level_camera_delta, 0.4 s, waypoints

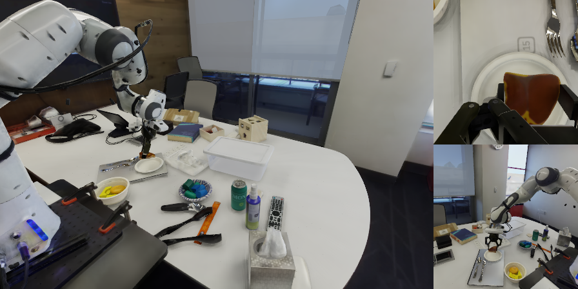R -403 550 969, -36 93 -10, -32 -2 95, 64. Camera 649, -1 46 89, 100 2 0

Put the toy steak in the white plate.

R502515502499501497460
